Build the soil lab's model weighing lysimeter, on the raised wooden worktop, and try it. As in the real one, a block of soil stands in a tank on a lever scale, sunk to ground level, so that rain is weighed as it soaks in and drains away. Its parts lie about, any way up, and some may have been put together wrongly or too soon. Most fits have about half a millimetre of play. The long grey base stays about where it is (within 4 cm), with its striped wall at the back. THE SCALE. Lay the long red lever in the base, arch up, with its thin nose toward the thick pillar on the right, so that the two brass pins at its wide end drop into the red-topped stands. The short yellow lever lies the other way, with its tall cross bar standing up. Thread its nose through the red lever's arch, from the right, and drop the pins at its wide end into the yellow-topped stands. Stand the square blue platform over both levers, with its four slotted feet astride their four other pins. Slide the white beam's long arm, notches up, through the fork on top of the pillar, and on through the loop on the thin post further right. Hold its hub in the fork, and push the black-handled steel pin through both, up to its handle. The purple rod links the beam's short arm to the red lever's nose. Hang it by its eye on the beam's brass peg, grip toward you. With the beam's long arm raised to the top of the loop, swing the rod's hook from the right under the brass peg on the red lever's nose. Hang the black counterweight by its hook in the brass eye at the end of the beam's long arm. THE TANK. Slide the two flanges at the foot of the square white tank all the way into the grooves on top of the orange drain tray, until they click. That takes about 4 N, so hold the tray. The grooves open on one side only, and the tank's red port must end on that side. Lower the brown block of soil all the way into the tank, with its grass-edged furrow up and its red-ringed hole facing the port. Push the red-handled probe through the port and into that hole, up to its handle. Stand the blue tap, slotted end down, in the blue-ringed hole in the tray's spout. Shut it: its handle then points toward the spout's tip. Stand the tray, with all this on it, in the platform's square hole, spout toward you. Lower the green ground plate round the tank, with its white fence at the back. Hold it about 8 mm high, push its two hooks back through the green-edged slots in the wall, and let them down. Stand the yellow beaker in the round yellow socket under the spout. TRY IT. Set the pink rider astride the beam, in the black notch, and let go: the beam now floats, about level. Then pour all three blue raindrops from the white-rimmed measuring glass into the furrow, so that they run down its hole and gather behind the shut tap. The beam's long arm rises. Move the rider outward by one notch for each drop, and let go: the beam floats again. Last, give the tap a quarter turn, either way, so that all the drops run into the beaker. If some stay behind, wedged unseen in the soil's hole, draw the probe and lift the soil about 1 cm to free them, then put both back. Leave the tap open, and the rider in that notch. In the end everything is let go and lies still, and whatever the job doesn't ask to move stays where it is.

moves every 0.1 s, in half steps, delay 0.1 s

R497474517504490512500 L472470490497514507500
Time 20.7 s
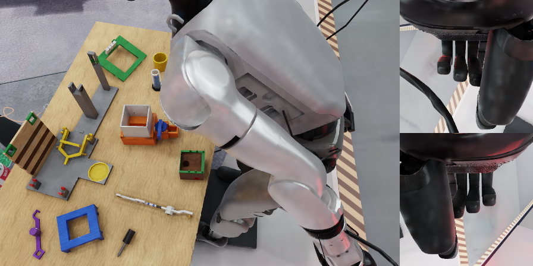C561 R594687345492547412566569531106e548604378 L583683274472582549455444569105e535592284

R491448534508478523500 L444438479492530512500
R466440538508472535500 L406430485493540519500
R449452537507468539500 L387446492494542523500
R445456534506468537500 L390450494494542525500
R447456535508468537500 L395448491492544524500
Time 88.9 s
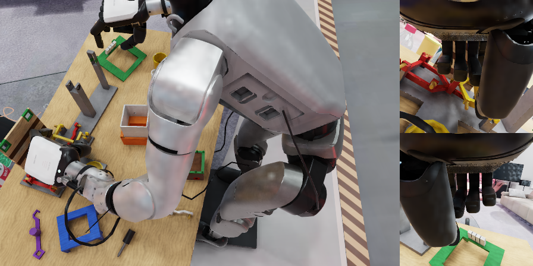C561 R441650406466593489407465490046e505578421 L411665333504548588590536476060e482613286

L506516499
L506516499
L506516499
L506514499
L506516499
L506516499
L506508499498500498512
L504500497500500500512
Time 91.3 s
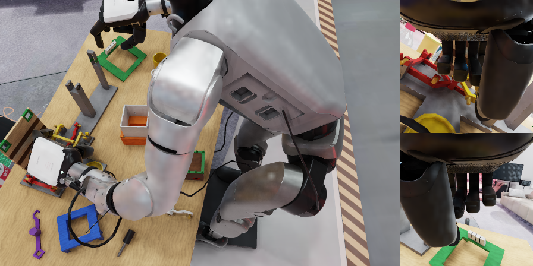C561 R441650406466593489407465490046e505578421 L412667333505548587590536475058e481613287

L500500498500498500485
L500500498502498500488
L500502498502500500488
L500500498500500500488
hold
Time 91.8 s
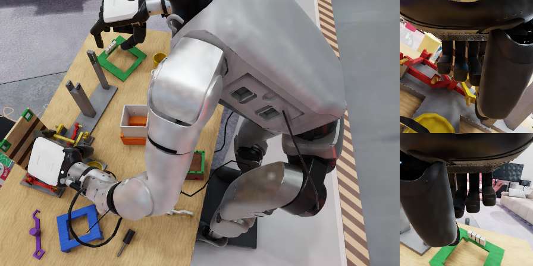C561 R441650406466593489407465490046e505578421 L412667333505548588590536475057e482613287

hold
hold
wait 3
L500500500500502498490
L502498502498504498490
L502498502493506495490
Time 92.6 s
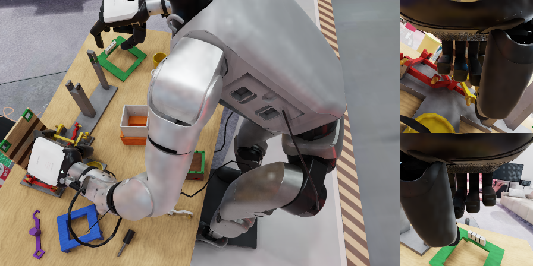C561 R441650406466593489407465490046e505578421 L412667333506548587590536474057e482613286

L501498504489506494490
L498500502487502492490
L496502503484500488490
L494502503482500489490
L494504503482500487490
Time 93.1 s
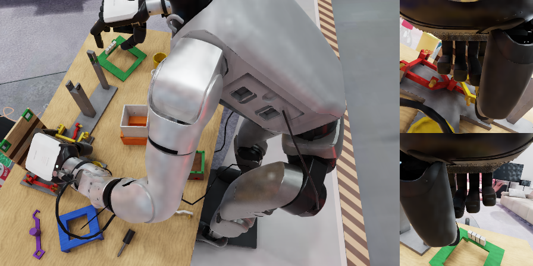C561 R441650406466593489407465490047e505578421 L412667334512557582591526468057e482612284

L496502501488500492490
L498502500493500497490
hold
hold
hold
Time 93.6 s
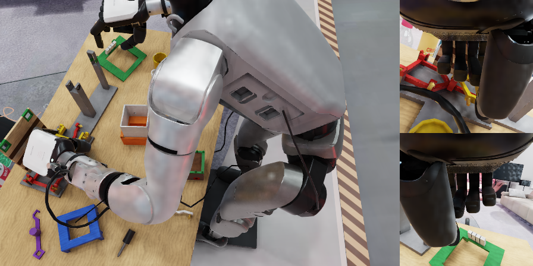C561 R441650406466593489407465490047e505578421 L412668334514560579592521468057e482611283

hold
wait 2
L498500500498500500525
L500500500500500500525
L500496500500500500513
L498486502502500502505
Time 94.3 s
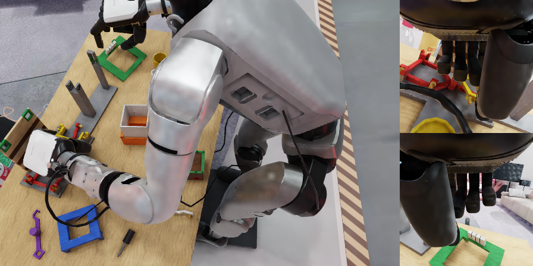C561 R441650406466593489407465490047e505578421 L412668333514561578592521467067e482611283

L498484500
L497484496
L497484496
L498482498
L502466489502496500500
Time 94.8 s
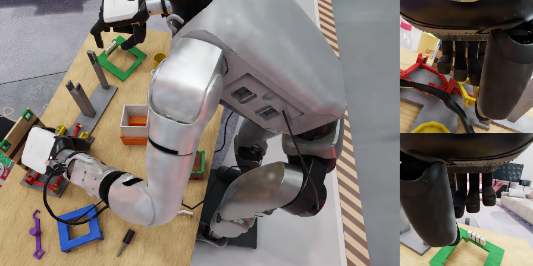C561 R441650406466593489407465490047e505578421 L412665334514561578592521466067e484610281

L507452479504492497500
L517458455504484497500
L523472441506478497500
L527484429506474497500
L509484454504480501500
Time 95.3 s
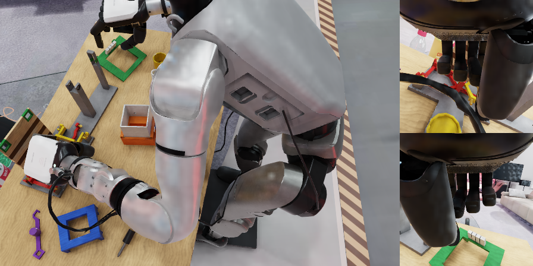C561 R441650406466593489407465490047e505578421 L419662323509560579596517477067e491608275

L508484452504480501496
L516490440504478499500
L530494424504474497500
L514490449504482499500
L512488449504482501493
